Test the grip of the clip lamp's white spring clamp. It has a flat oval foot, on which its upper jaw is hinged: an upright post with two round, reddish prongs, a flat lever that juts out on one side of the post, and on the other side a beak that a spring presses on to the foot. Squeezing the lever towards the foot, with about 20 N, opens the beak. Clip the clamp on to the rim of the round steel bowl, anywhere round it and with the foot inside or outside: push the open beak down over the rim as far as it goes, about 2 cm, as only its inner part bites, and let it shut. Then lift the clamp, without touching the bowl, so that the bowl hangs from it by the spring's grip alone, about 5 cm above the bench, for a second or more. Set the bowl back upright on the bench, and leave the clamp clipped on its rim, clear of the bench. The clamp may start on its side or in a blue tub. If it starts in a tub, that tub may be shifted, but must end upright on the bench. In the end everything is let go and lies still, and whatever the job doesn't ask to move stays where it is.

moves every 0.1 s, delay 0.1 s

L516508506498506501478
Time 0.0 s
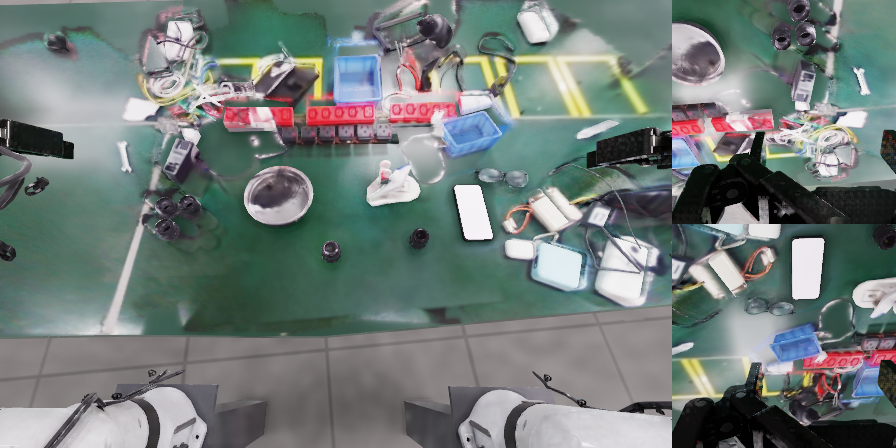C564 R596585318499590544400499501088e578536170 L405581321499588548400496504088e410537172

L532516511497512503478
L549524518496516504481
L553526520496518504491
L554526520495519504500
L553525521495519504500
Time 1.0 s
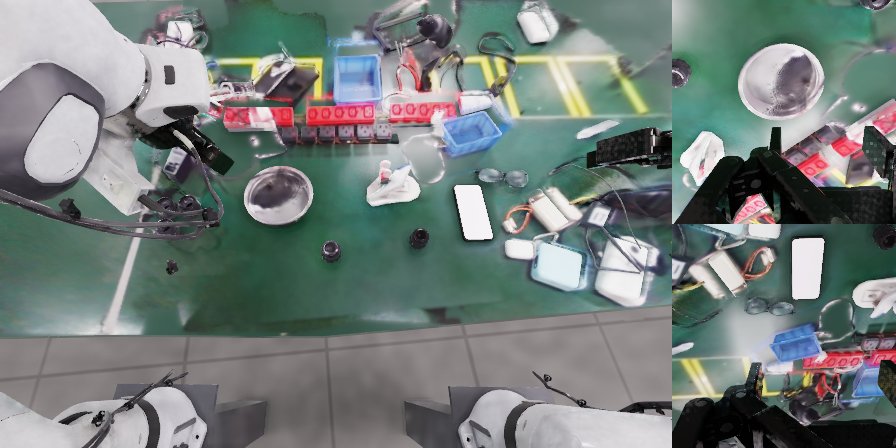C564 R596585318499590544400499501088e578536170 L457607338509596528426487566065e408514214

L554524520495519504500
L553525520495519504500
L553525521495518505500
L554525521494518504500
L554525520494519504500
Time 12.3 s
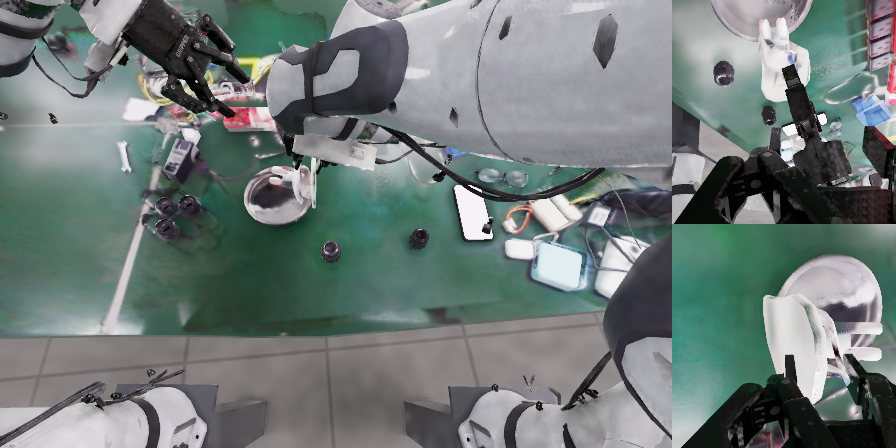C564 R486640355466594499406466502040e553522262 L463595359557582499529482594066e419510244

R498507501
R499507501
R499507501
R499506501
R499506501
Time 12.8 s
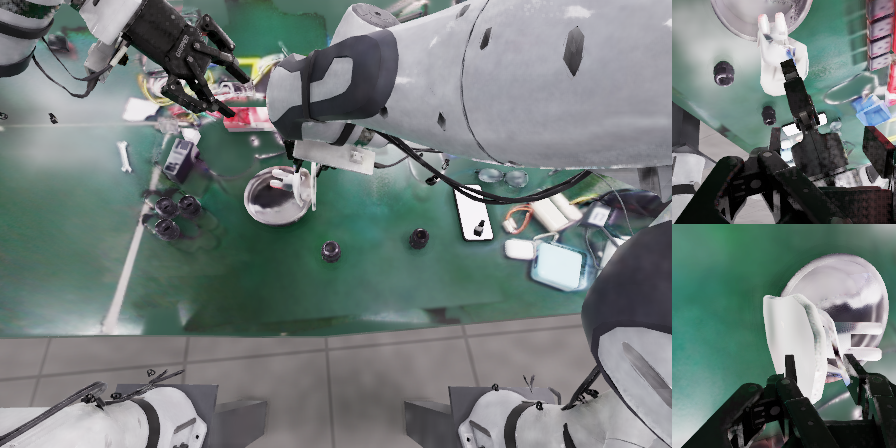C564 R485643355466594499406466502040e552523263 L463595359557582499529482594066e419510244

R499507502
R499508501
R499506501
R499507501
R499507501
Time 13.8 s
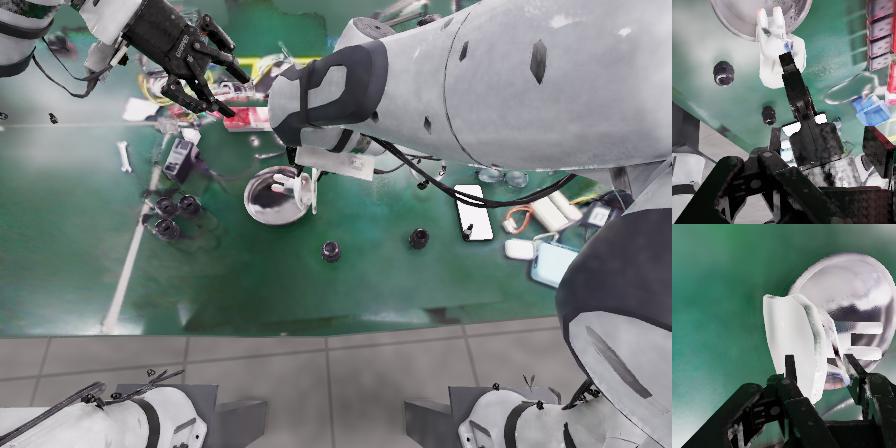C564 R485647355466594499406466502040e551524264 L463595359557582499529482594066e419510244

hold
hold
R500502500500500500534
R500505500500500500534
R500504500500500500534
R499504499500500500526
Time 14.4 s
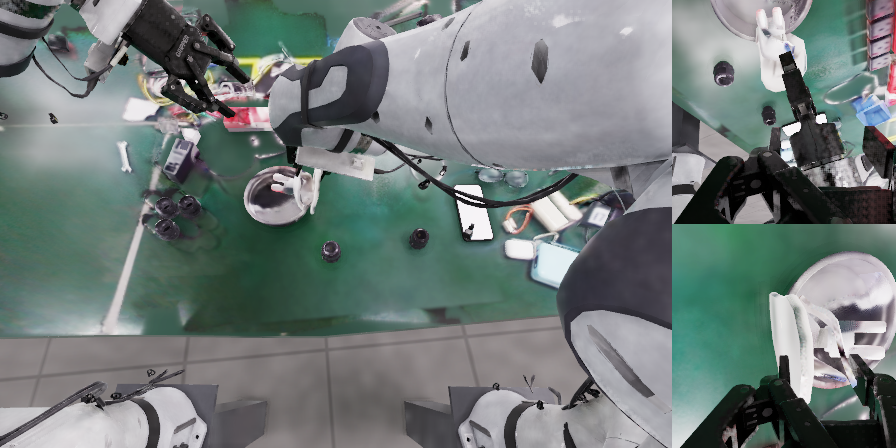C564 R486647355466594499406466502057e551524265 L463595359557582499529482594066e419510244

R498503500500500500517
R500502501500500500508
hold
hold
hold
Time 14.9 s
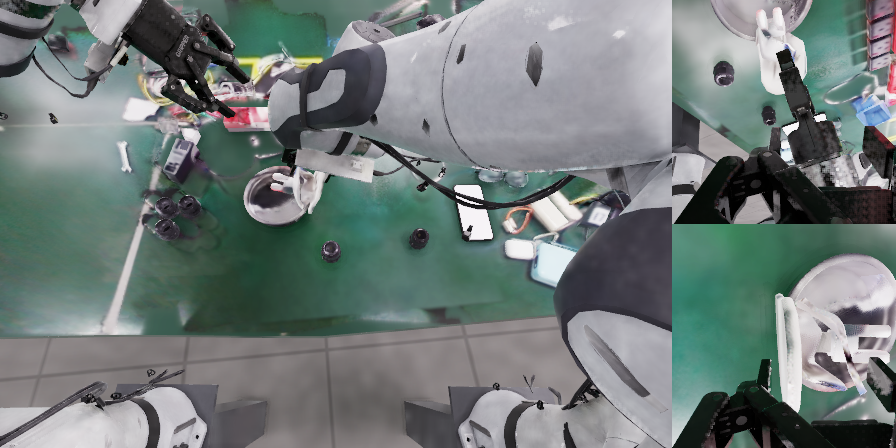C564 R485648355466594499406466502075e551524264 L463595359557582499529482594066e419510244

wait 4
R501495497
R503491494500500498500
R505486489500500496500
R506484487500500495500
R510488488500499496500
R515492491500499496500
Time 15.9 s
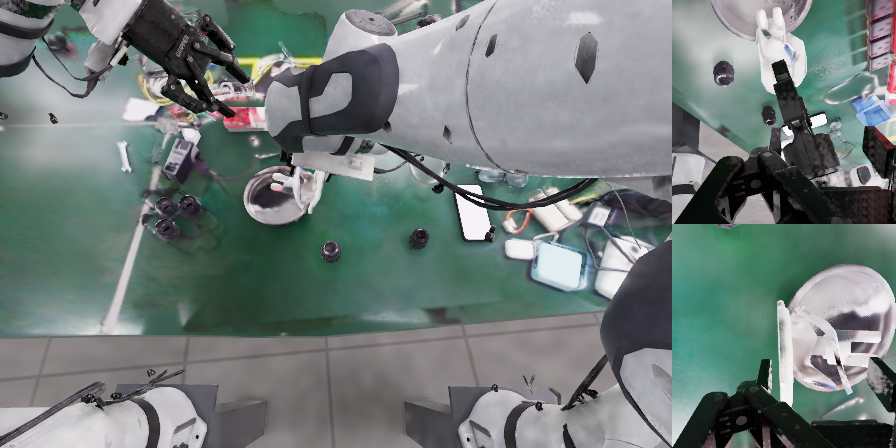C564 R487642351471596499404471500075e553521261 L463595359557582499529482594066e419510244

R517499495
R514503496
R508507498
R503507500
R499504500
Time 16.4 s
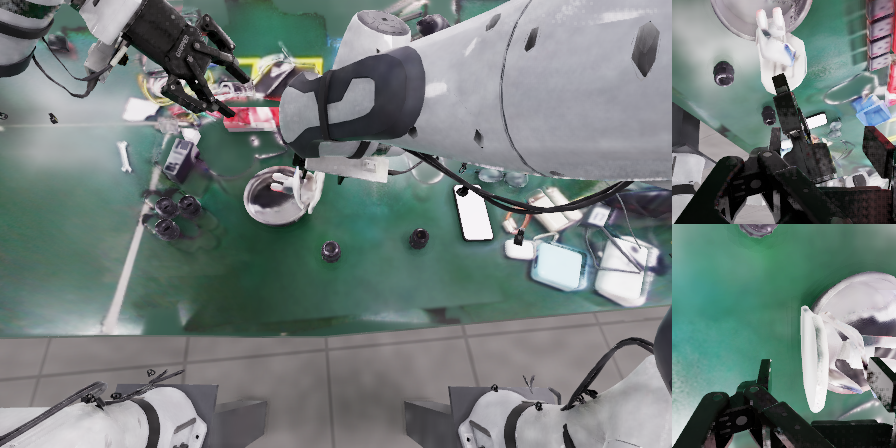C564 R493643350473596499404473500075e555520259 L463595359557582499529482594066e419510244

R500502500
hold
hold
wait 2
R500500499500501501460
R500500499500501500460
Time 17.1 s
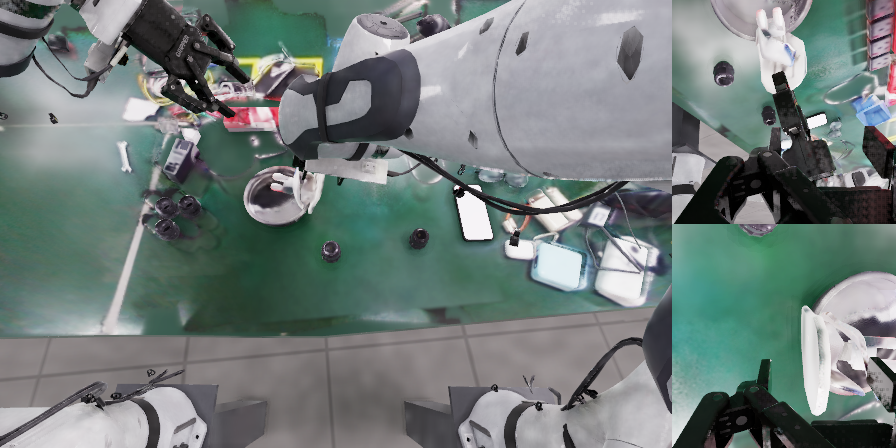C564 R493644350472596499404472501072e555520260 L463595359557582499529482594066e419510244

R500500499500500500460
R500500500500500500460
R500500500500500500460
R500500500500500500460
R500500500500500500467
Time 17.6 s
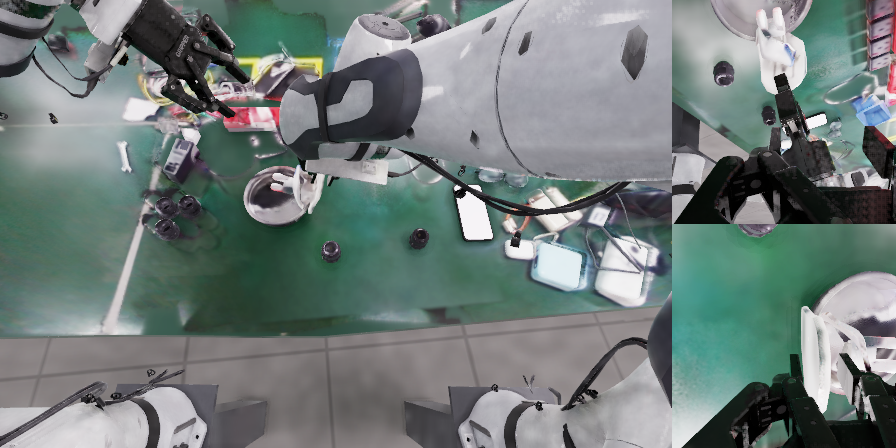C564 R493644350472596499404472501024e555520260 L463595359557582499529482594066e419510244

R500500500500500500476
R500500500500500500486
R500500500500500500491
R500500500500500500491
R500493500500500500491
R500487500
R500478500
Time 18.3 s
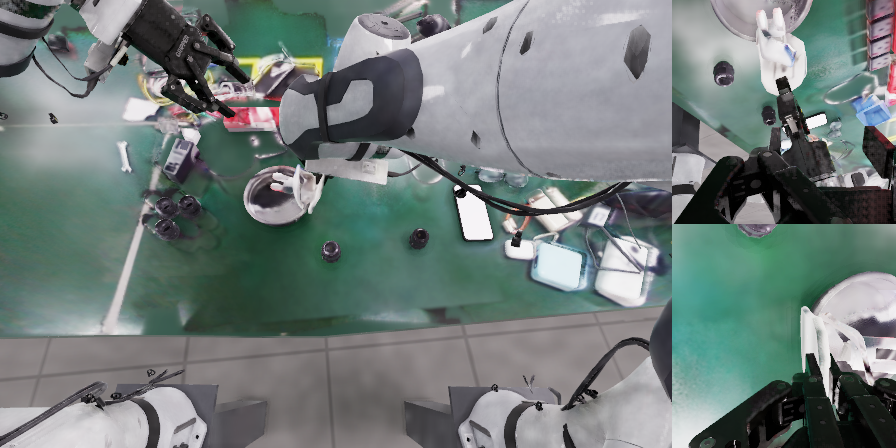C564 R493642350472596499404472501009e556519259 L463595359557582499529482594066e419510244

R500475500
R500477500
R500480500
R500485500
R500488500
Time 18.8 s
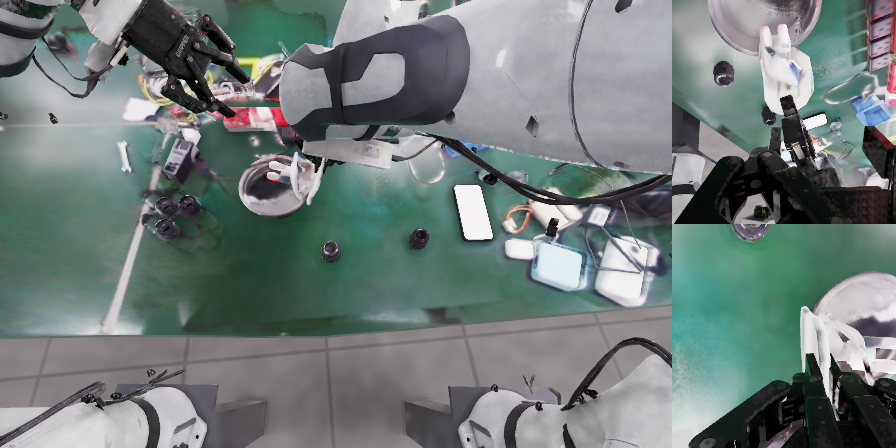C564 R493631350472596499404472501009e560517256 L463595359557582499529482594066e419510244

R500494500
R500498501
hold
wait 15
R500507500
R500515500
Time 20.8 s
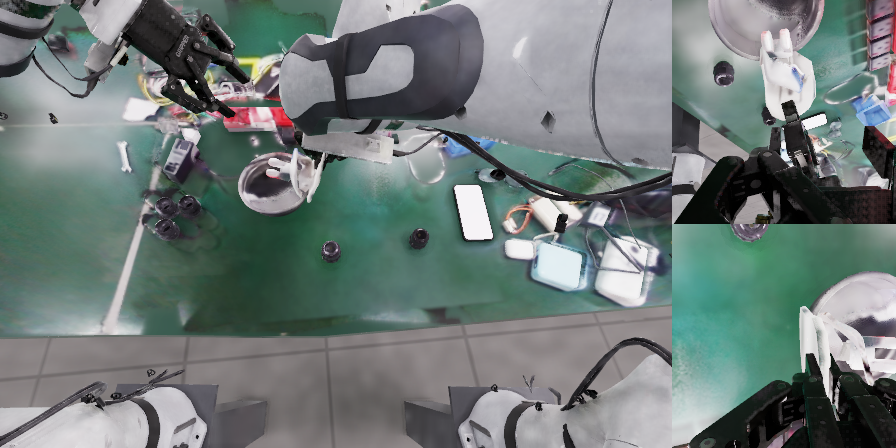C564 R493631350473596499404473501009e560517256 L463595359557582499529482594066e419510244

R499523500
R498524500
R499519500
R500516500
R500511500
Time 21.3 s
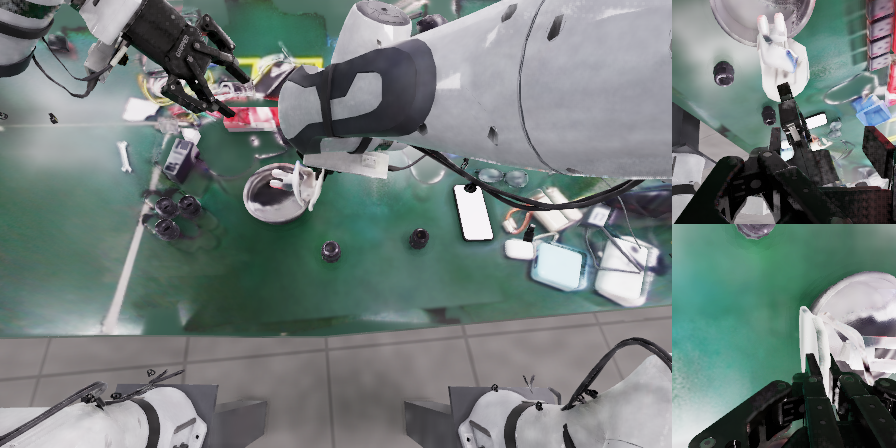C564 R493641350473596499404473501009e557519259 L463595359557582499529482594066e419510244

R499509500
R499504500
R500503500
hold
hold
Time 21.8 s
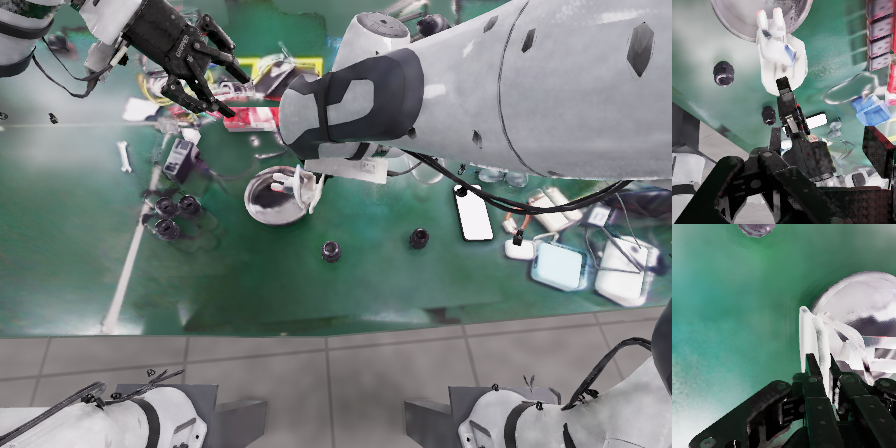C564 R493644350473596499404473501009e556520260 L463595359557582499529482594066e419510244

hold
hold
R500501499500500500540
R500501499500500500540
R500501499500500500540
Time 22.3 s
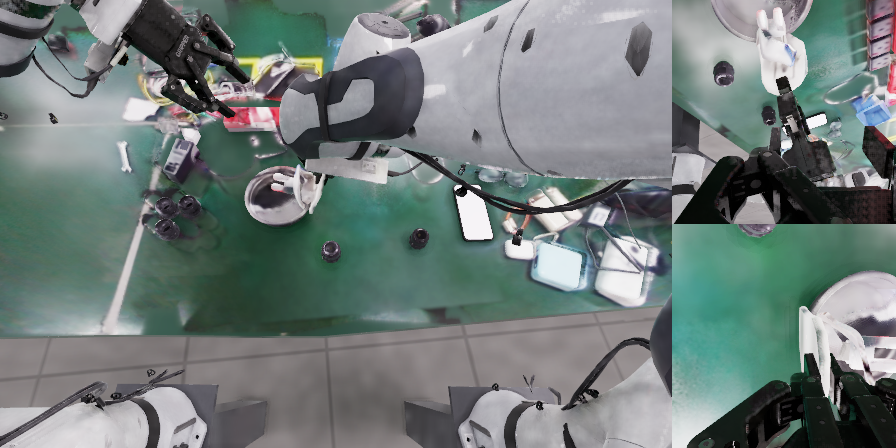C564 R493644350473596499404473500020e556520260 L463595359557582499529482594066e419510244

R501500500500500500530
R504486500500500500521
R507473501500500500512
R511458500
R512454499
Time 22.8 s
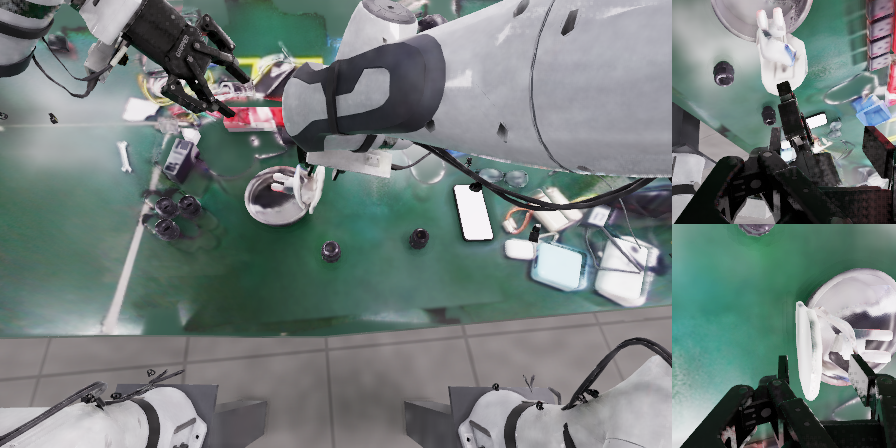C564 R495634351472596500404472501050e560518257 L463595359557582499529482594066e419510244

R508458499
R506463499
R505473499
R505479499
R503490499
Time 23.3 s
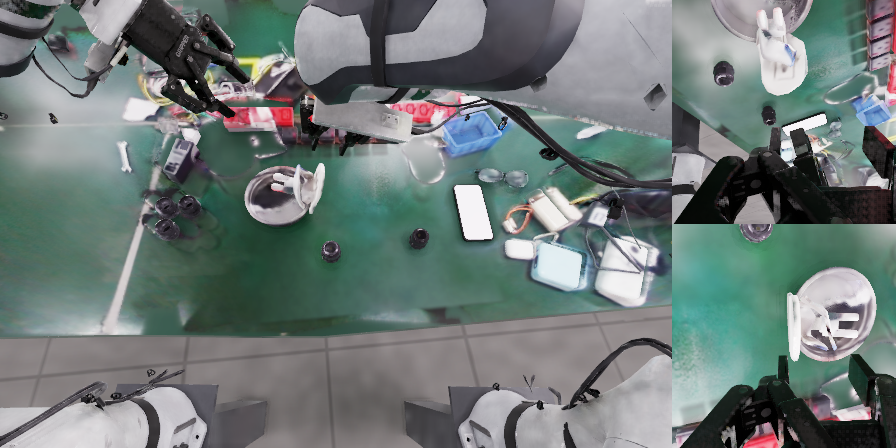C564 R498616351472596499404472501050e568514251 L463595359557582499529482594066e419510244

R501498500
R501502500
hold
hold
hold
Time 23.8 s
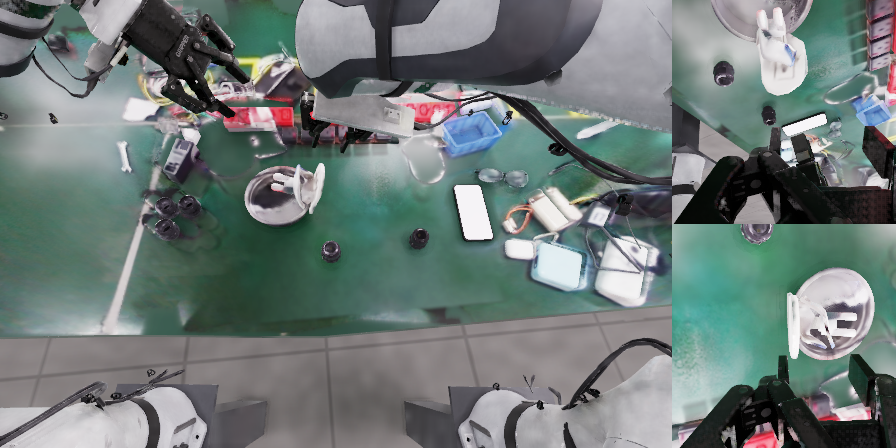C564 R498616351472596499404472501050e568513251 L463595359557582499529482594066e419510244

hold
hold
hold
hold
hold
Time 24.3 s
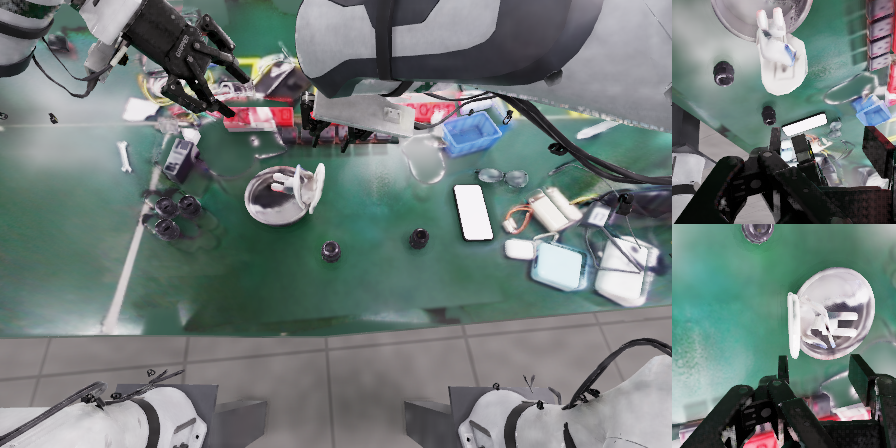C564 R498616351473596499404473501050e568513251 L463595359557582499529482594066e419510244

hold
hold
hold
hold
hold
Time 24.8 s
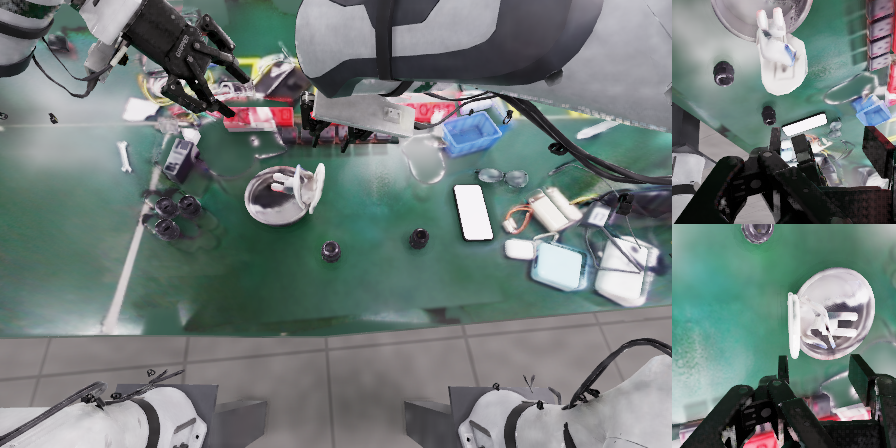C564 R498616351473596499404473501050e568513251 L463595359557582499529482594066e419510244

done
